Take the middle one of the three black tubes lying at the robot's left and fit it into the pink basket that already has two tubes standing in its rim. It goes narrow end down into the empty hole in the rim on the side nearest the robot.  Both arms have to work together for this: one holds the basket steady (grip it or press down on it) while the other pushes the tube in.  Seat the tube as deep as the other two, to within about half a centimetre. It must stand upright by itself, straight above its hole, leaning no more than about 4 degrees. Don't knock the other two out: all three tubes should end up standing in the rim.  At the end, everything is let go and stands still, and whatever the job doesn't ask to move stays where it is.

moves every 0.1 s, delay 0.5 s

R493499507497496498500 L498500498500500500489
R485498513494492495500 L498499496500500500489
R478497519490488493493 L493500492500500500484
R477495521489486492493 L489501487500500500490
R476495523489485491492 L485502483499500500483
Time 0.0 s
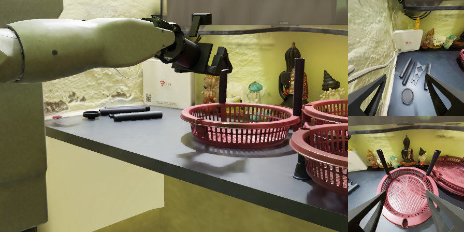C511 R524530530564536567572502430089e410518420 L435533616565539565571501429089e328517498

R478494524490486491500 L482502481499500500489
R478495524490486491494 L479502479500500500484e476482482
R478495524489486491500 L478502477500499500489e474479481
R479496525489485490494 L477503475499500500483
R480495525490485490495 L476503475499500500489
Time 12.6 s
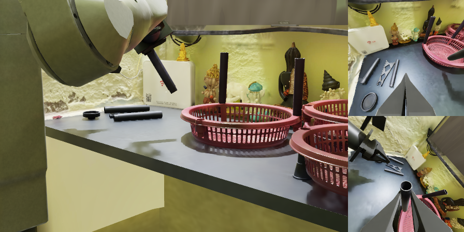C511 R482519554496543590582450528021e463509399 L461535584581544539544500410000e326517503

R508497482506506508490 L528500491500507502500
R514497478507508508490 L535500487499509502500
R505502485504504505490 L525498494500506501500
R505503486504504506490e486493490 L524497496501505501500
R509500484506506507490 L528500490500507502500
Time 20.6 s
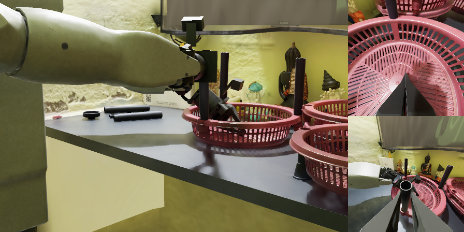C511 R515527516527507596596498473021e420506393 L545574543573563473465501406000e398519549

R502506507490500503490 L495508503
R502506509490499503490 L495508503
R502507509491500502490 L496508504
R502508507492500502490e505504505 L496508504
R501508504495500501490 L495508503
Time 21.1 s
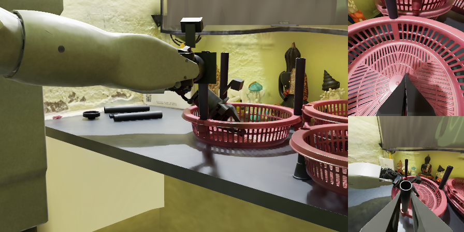C511 R515527516527507596596498473021e419507394 L545574543573563473465501406000e398519549

R501509503495501501490 L495508503
R501510503494501502490 L495508503
R502511505493501502490 L495508503
R502512505492500502490 L496508504
R500512502494500502490 L495508503
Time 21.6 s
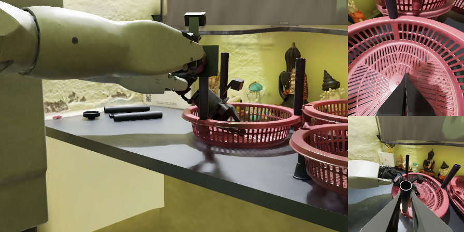C511 R516527521525518595597498475021e423509395 L545574543573563473465501406000e398519549

R500511499496500502490 L495508503
R499512497497501502490 L495508503
R499512497497501501490 L495508503
R499512497497501501490 L495508503
R499512497497501501490 L496508504
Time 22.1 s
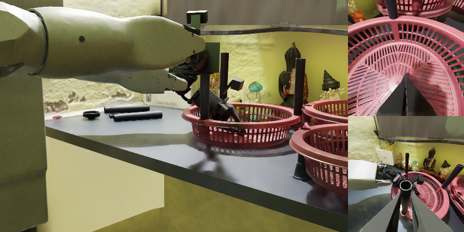C511 R517527524525524594597497475021e425510397 L545574543573563473465501406000e398519549

R499512496497501502490 L495508503
R499511496497501502490 L495508503
R498508494498501501490 L496508504
R497505492500501500490 L495508503
R496503490503500500490 L495508503
R495501489505500500490 L495508503
R496502490506501500490 L495508503
R496501491506501499490 L495508503
R497502494505500499490 L496508503
R497501494505500499490 L495508503
R498500494505500499490 L495508503
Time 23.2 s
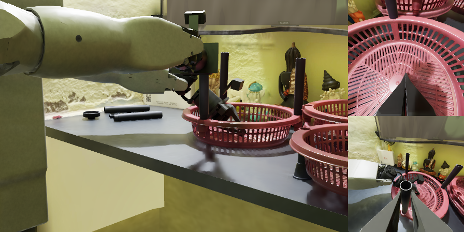C511 R516527523525521594597497475021e424509396 L545574543573563473465501406000e398519549

R499500496503500500490 L496508503
R499501498 L496507503
Re496501503 L495508504
Re496501503 L495508503
L495508503
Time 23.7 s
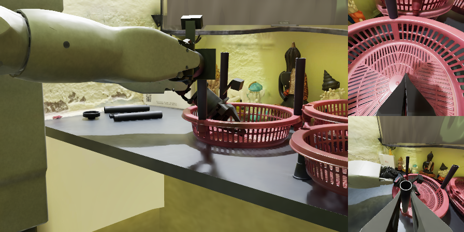C511 R514527519526512596597497475021e420508395 L545574543573563473465501406000e398519549

L495508503
L496508503
L495508503
R499502500 L495508503
R499503500 L495508503
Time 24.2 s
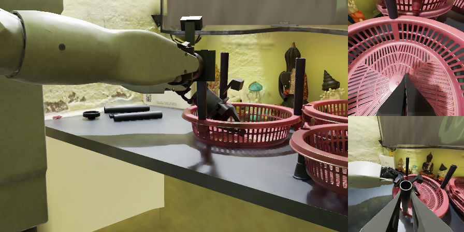C511 R514528518526510596597498474021e418508396 L545574543573563473465501406000e398519549

R499504501 L496508503
R500505502498501500490 L496508503
R500506503496501501490 L495508504
R500506505494500502490 L495508503
R501506506493500502490 L495508503
R501505507493500501490 L495508503
R501504506495499501490 L496508503
R501506506495499501490 L496508503
R501507506495500501490e504504505 L495508503
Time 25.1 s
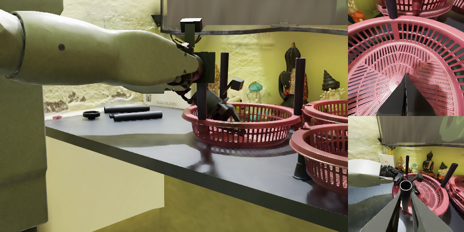C511 R514529518526513596596498474021e418508396 L545574543573563473465501406000e398519549

R501508506494500502490e504504506 L495507503
R501508503495500502490 L495508502
R500506501497500501490 L495508502
R500506499 L495508502
R499506499 L495508503
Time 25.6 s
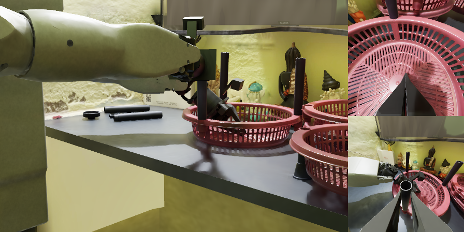C511 R515530522525521594597498475021e421509397 L545574543573563473465501406000e398519549

R499506499 L495508502
R499506499 L495507502
R499506499 L495508503
R500506499 L495508503
R500506499 L495508502
R500505499 L495508502
R500503499 L496507502
R499501499 L495508502
R499501499499501500525 L497503502
R500500499499500500525 L500499501
R499500496499500500526 L502494500
R499496494501500500509 L504489499
R496494486501500500512 L505484498e502498508
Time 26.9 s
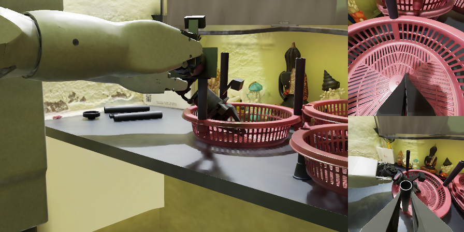C511 R515530524525525594597498475021e422511398 L545574543573563473465501406000e398519549

R494494480501500500510 L507480496e502497509
R493491474502500499519 L498472498499500497500
R490491472501500500515 L492462502498498496500
R491493478501500500508 L491465499498498495500
R492493481501499500515 L488473500498497496522
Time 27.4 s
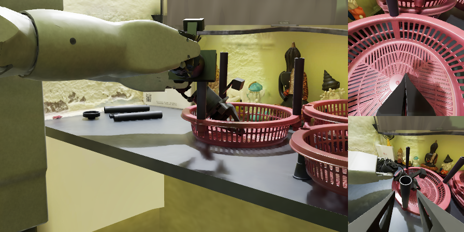C511 R514532522525528593597498474050e421509397 L544574544571566475467500406000e398519550

R494492481502499500515e481492498 L485480500498497497522
R494491483502499499508e479494502 L486480498498498497517
R496492486 L491480498498499497500
R496495490501501500505 L494481500498498497524
R497494494501500500505 L496483501499498497523
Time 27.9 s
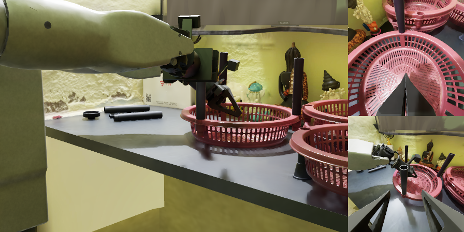C511 R512531509526529592596498473074e415502390 L541562547574564478470502405002e392520553

R498493496e487503511 L497485499499499497512
R499493497e485505515 L497488497498499497500
R500494498 L498488497498499497500
R499494499 L498487498498499497500
R499493497 L498487498
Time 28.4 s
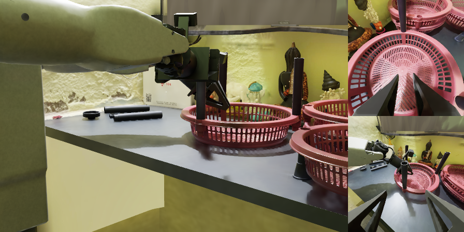C511 R509529502526529592597498474087e408500389 L534557548576563481474501403037e384523552

R499494499e488505514 L500488498
R499495500e489506515 L502491497
R501495501 L503492496
R501494503 L504491496
R501494502 L504491496
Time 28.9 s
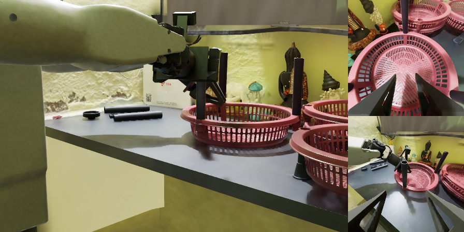C511 R509529499526528592596499474088e403500392 L531554549577561482477501403043e381523552

R501495502 L504492496
R501496501 L503492496
R501496501 L504491496
R500497501 L504491496
R500497501 L504491496
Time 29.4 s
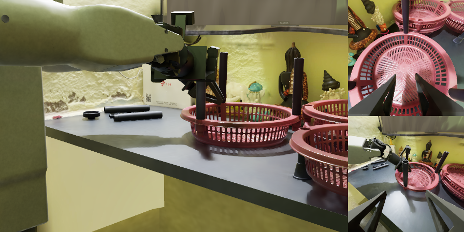C511 R508529498525528593597499474088e400501395 L530554550577561482477501403043e380524552

R500497501 L504491495
L504491496
L503493497
L501497498
L501498499
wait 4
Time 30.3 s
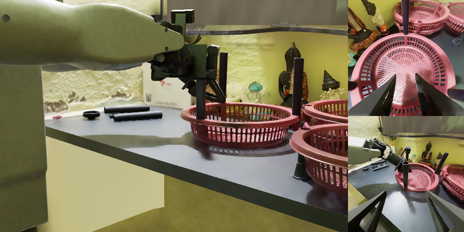C511 R508528499525528593597499475088e400501395 L531552550577561482477501403043e380524552

hold
hold
hold
hold
hold
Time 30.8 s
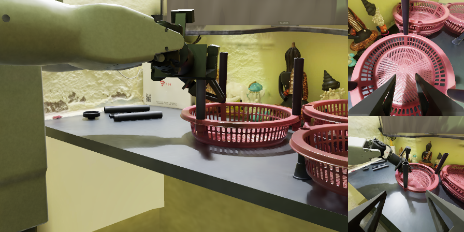C511 R508528499525528593597499475088e400501395 L531552549577561482477501403043e380524552

hold
hold
hold
hold
hold
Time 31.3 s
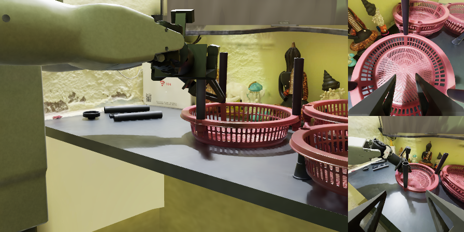C511 R508528499525528593597499475088e401501395 L531552549577561482477501403043e380524552

done
